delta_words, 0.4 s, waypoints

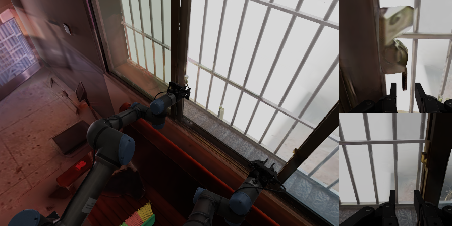R 465 953 499, 66 26 70, 73 0 -69, 27. L 111 983 1035, 59 27 76, 79 0 -62, 27. Camera 1359, 0 76 65, 100 0 0

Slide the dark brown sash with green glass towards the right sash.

R right 0 tipaway 0 open 1 L right 38 up 10 near 33 tipaway 1 cw 2 close 1
